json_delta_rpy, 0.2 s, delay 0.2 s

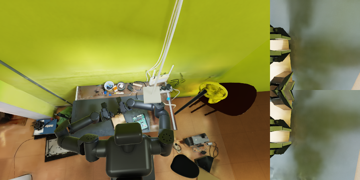R 319 90 49, -5 15 -99, 32 -93 -16, 28. L 284 187 48, 5 -16 -99, 32 -93 16, 27. Camera 13 -34 1352, 40 -2 -92, -5 -100 1

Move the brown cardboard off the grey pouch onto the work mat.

{"right": {"position": {"x": 6.5, "y": 3.2, "z": -0.4}, "rotation": {"roll": 0.0, "pitch": -0.1, "yaw": -0.9}, "grip": 0.22}, "left": {"position": {"x": 8.1, "y": 2.9, "z": -0.1}, "rotation": {"roll": 0.3, "pitch": -0.2, "yaw": -0.8}, "grip": 0.23}}
